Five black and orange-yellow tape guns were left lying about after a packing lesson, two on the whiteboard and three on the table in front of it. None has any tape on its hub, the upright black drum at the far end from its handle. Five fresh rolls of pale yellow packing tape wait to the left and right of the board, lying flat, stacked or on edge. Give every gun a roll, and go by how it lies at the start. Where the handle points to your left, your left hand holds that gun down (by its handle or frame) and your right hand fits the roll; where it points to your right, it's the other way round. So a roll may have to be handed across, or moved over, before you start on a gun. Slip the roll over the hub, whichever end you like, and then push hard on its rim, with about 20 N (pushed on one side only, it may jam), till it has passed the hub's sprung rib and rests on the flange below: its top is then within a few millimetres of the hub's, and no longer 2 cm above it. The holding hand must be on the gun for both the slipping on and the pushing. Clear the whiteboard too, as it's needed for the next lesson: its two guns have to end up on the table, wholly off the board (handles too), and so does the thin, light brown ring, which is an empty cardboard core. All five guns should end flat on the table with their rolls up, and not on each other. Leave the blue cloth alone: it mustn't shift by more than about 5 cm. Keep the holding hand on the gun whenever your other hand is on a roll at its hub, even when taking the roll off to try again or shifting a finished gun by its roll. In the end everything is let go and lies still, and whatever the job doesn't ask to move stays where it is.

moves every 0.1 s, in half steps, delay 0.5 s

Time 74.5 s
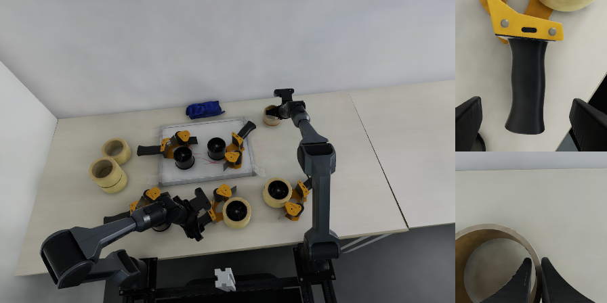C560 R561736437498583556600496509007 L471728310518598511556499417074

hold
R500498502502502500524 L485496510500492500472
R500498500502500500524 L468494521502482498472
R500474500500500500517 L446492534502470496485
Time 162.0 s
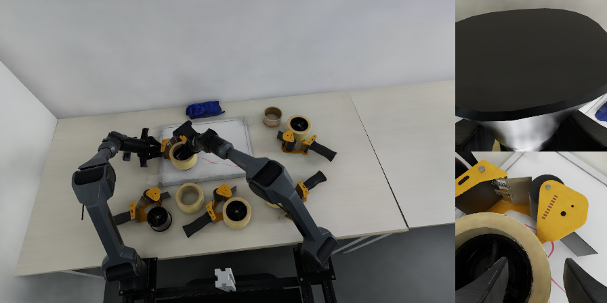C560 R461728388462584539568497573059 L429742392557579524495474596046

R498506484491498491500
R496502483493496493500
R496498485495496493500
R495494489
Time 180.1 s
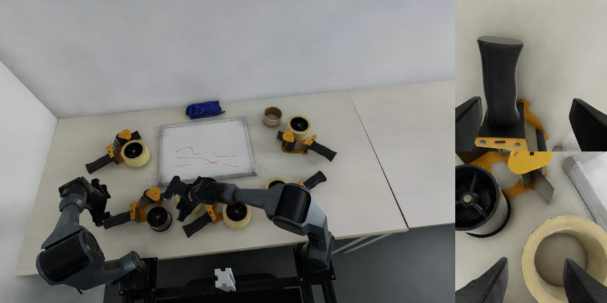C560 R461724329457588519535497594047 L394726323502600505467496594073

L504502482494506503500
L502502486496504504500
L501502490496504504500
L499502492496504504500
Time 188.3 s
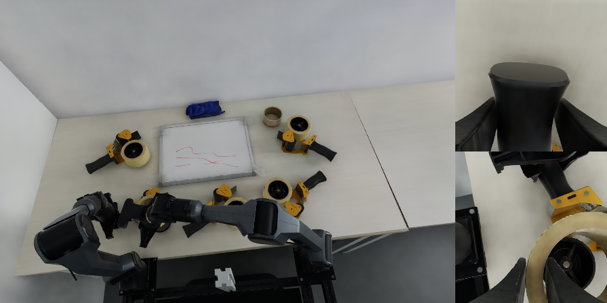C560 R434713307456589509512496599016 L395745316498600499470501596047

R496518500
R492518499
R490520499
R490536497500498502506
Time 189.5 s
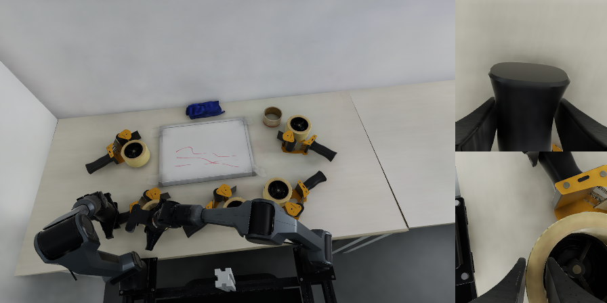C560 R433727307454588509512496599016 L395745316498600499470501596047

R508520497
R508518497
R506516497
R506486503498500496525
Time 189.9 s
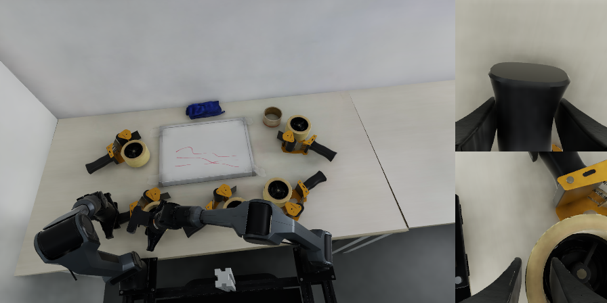C560 R433728307452587509513496599034 L395745316498600499470501596047

R507456509498500498525
R513442528497506492536
R515432542497510488525
R516448540497512488512
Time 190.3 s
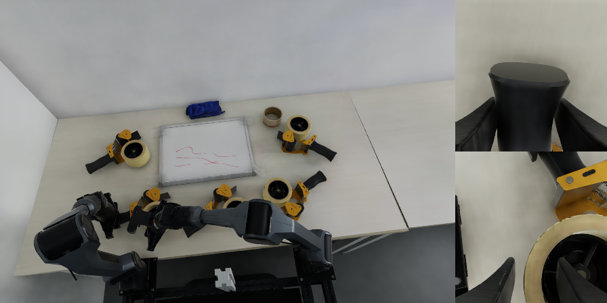C560 R433730307453588509512496599035 L395745316498600499470501596047

R515470530497510488500
R512488519497508490500
R510496517497506490500
R508498517499506490500
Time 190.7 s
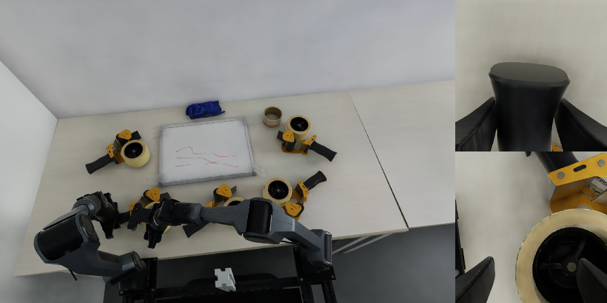C560 R435724311458590509514497599081 L395745316498600499470501596047

R506496517499506492500
R505496511499504494500
R503494506
R502494502
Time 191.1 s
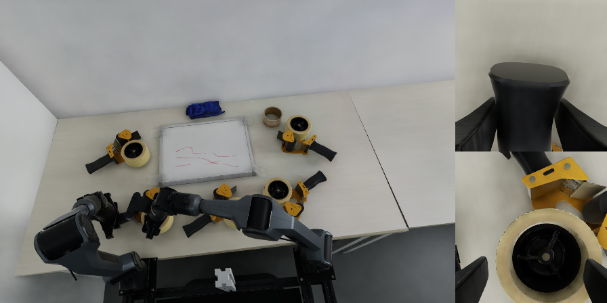C560 R437721315464593509518497598082 L395745316498600499470501596047

R500494500
R500494500
R500494500
R500496500
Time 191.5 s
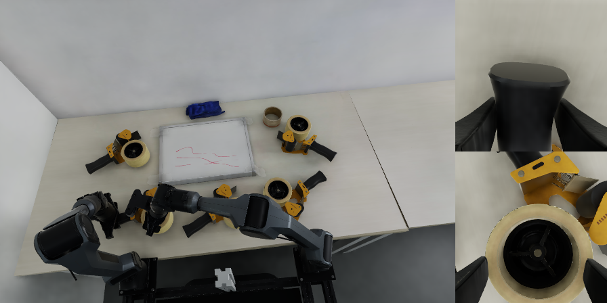C560 R438721317467594509519497598082 L395745316498600499470501596047

hold
hold
hold
hold
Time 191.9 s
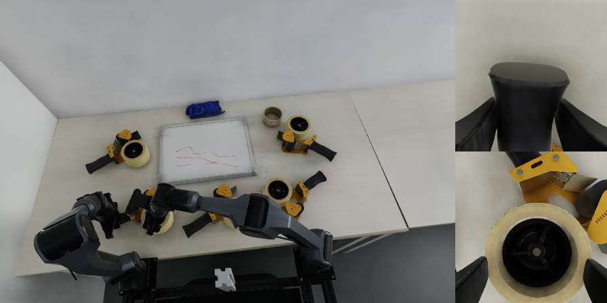C560 R438721317468594509519497598082 L395745316498600499470501595047

R500508500
R502518500
R502528500
R500534500
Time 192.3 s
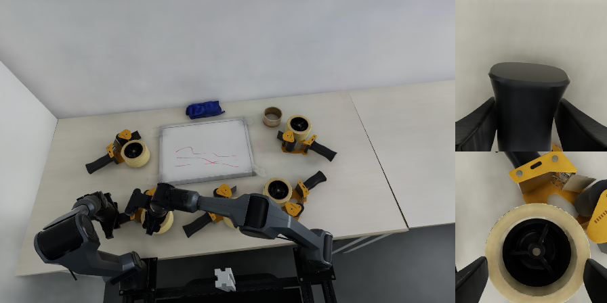C560 R438721317468594509520497598082 L395745316498600499470501595047

R498534500
R498534500
R500534500
R500534500
R502536498
R506538497
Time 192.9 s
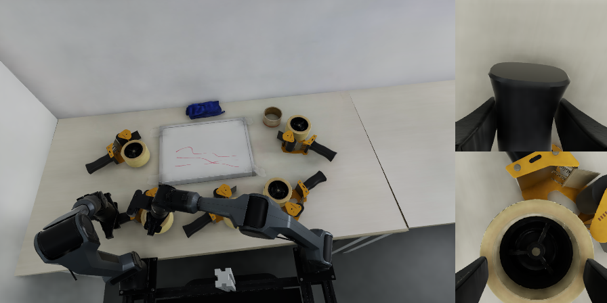C560 R438724317468594509520497598082 L395745316498600499470501595047

R508544497
R510548497
R513546495499500494500
R513544495499500492500
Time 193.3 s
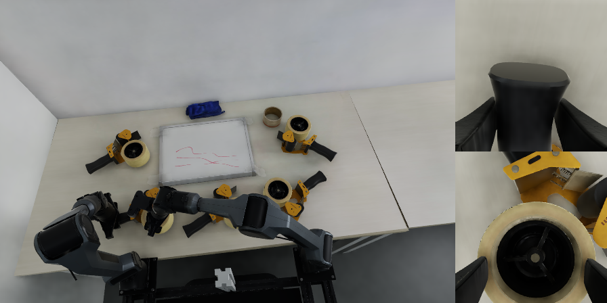C560 R437726317465593510520497598082 L395745316498600499470501595047

R515544494497500492500
R517542494497500492500
R517542494497500490500
R517542494497500490500
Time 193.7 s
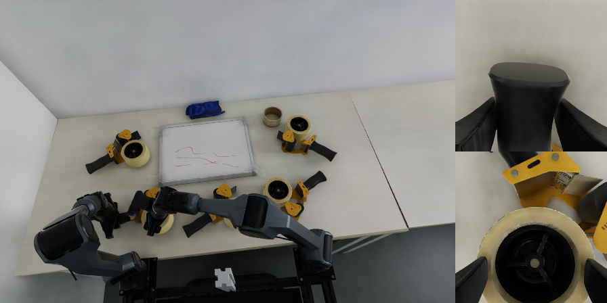C560 R436727318463592511520497598082 L395745316498600499470501595047

R517538494497500490500
R517536494497500490500
R515530494497500492500
R509514495
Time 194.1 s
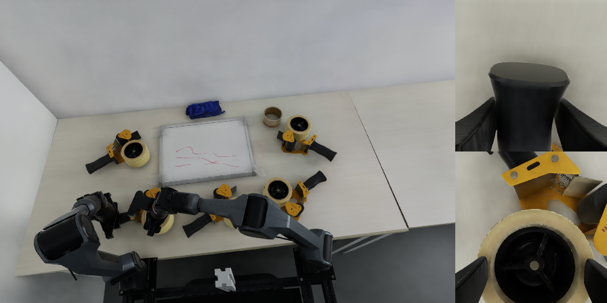C560 R436727318463592511521497598082 L395745316498600499470501595047

R506512497
R507514495
R508512497
R506512497
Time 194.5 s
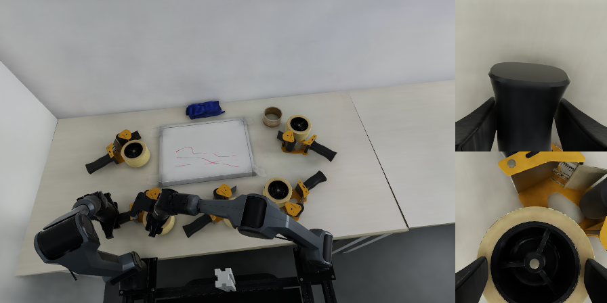C560 R437730318465593510521497598082 L395745316498600499470501595047

R506512497
R507512495
R506512497
R506512497
R506512497
R506484497
R506454497
R518432504500502496500
R526408515500504500500
R521390525501506508500
R527388543504510515500
R538396553506514517500
R550410556506516517500
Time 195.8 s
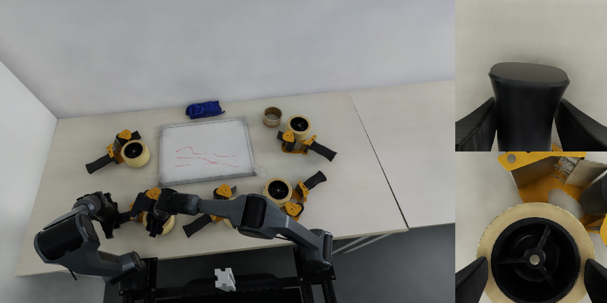C560 R440730317470595509520497598082 L395745316498600499470501595047

R529422546506510517500
R525422547506512519500 L500500500500500500527
R528420551508512521500 L500500500500500500527
R542416557508516521500 L500500500500500500522
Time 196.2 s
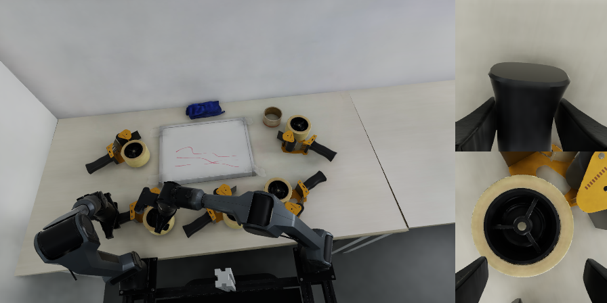C560 R448723320475596509525497597082 L395745316498600499470501595047

R523422547508512521500
R523422547508512519500 L500484498
R531420550508514519500 L500468498
R542418555508516519500 L500456498
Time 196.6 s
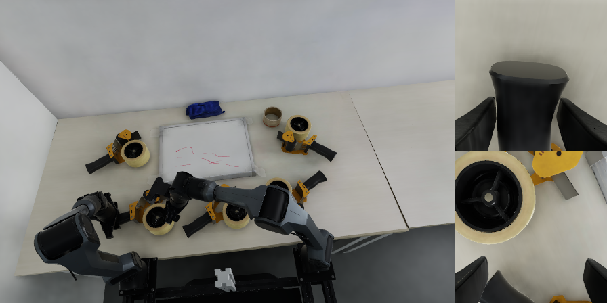C560 R458720326477597510532497595082 L395745317498600499470500595069

R527424545510512519500 L503466492
R527426545510512519500 L505456492
R535424548510514517500 L505440494
R546420557510518517500 L504426496498498498500
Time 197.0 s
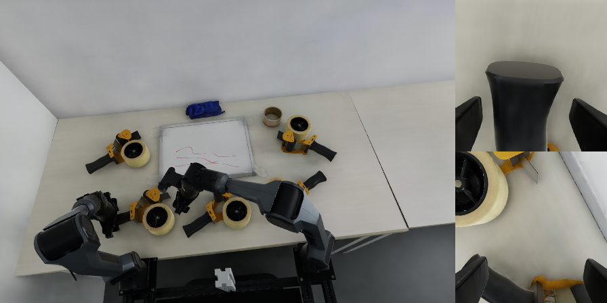C560 R467716333478597512539497592082 L394743318497600501470498595073

R527426547510514517500 L507448495
R524432541510512515500 L502446502504500500500
R524434537508512515500 L497436512508502503500
R530432538509512513500 L492428519511502505500
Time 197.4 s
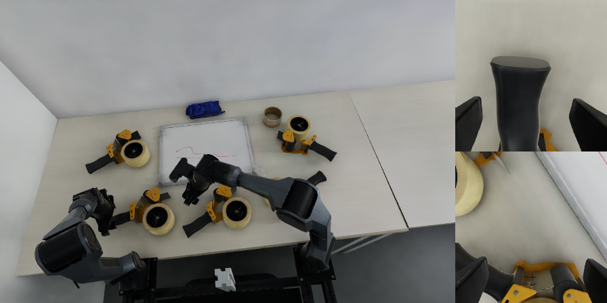C560 R476712339478597515547497588082 L394735318496600501470498595073

R517436530509508513500 L490428521513502508500
R502442518511504513500 L492436519513500508500
R493446511510500515500 L494444517511500507500
R489448511510500515500 L494454515509502505500
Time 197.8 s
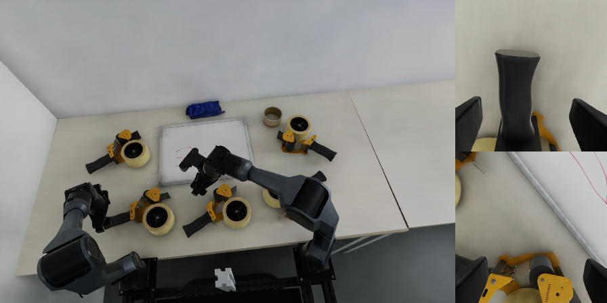C560 R483709344478596517554497584082 L392725320495600504470495595073

R487446513510500515500 L497468510506502503500
R484444514510500515500 L497474506504500502500
R484452514509500513500 L500476504504500502500
R487466511507500511500 L500478504
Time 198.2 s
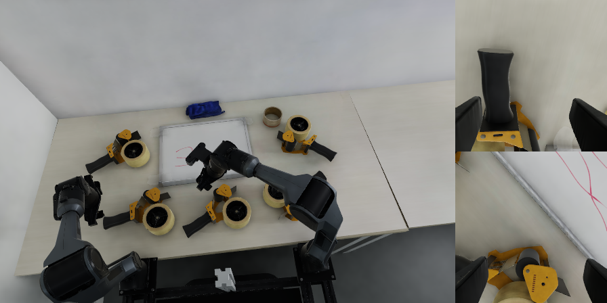C560 R486708346480596517557497582082 L390714324490599513470485594073

R493484505503500506500 L500480504504500502500
R496494502 L500482502
L500482502504500502500
L500482504
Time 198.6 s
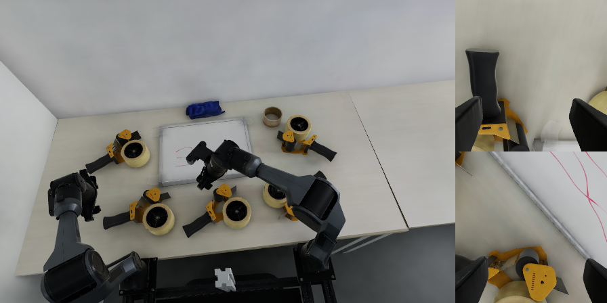C560 R486703347476595520557497582082 L389709327487598517471480594073

L502486500
L502490498
L502496496
L504496496
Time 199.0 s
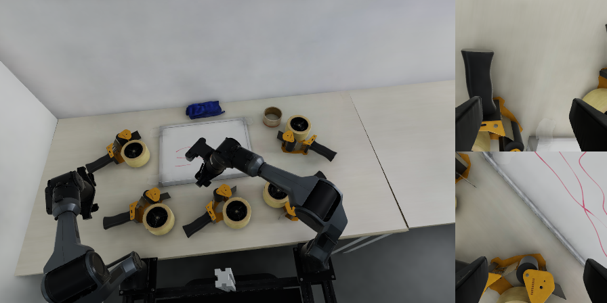C560 R485701348473594522557497582082 L388706328486597519471478593073

L504498496
L505498494
L502498496
hold
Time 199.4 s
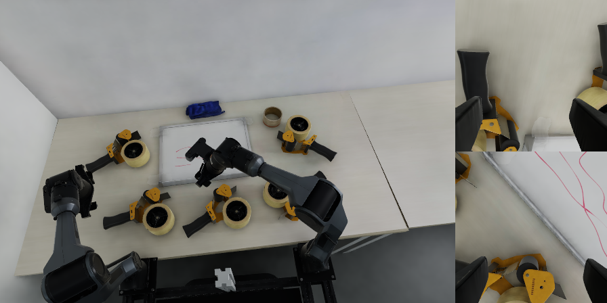C560 R485701348473594522557497582082 L387705329486597520471477593073

hold
hold
hold
hold
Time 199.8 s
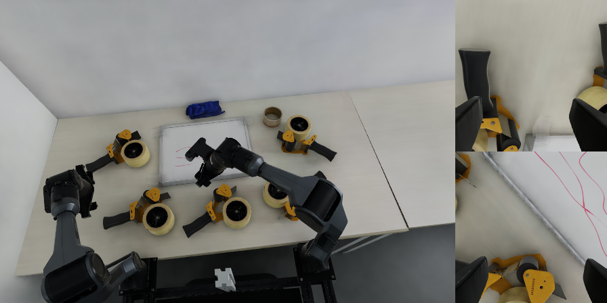C560 R485701348473594522557497582082 L388705328486597519471477593073

hold
hold
hold
hold
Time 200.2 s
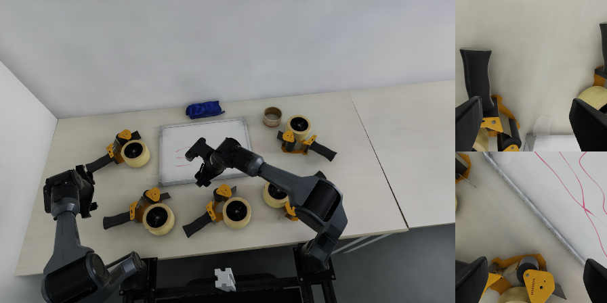C560 R485701348473594522557497582082 L388705328486597519471477593073

hold
hold
hold
hold
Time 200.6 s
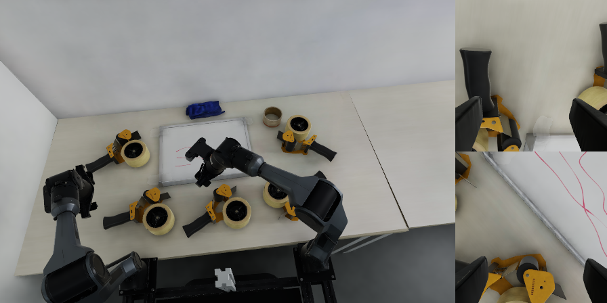C560 R485701348473594522557497582082 L388705328486597519471477593073

done
